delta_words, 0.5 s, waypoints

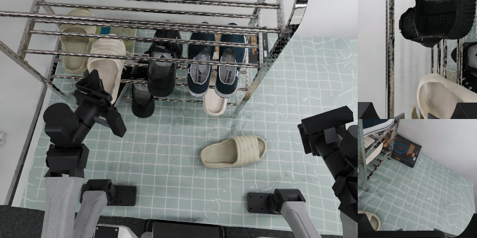R 379 633 162, 6 59 81, 89 -40 22, 49. L -233 601 308, 38 20 90, -1 98 -21, 35. Camera 915, 0 96 30, 100 0 0

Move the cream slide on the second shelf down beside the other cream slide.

R right 0 open 1 L right 7 down 19 away 39 tipaway 1 ccw 1 tipright 1 close 1
